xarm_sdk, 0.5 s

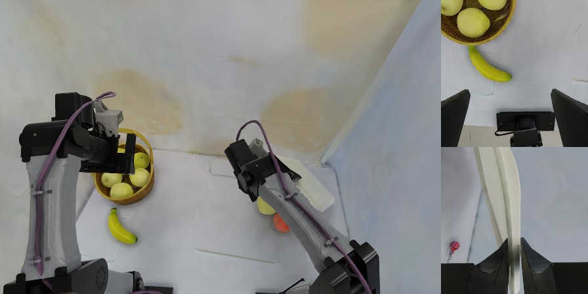R 302 -226 262, 57 -66 -49, 22 -44 87, 10. L 272 273 320, 49 0 -87, -1 -100 0, 87. Camera -60 -34 850, 62 4 -78, 5 -100 -1
right.set_servo_cartesian([302.3, -225.8, 261.6, 119.3, -5.9, 37.2])
right.set_gripper_position(101)
left.set_servo_cartesian([271.8, 272.7, 319.5, -180.0, -29.3, -0.5])
left.set_gripper_position(850)

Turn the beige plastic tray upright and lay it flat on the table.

right.set_servo_cartesian([282.5, -210.2, 295.4, 125.2, -26.7, 32.8])
right.set_gripper_position(0)
left.set_servo_cartesian([271.9, 272.7, 319.6, -180.0, -29.3, -0.5])
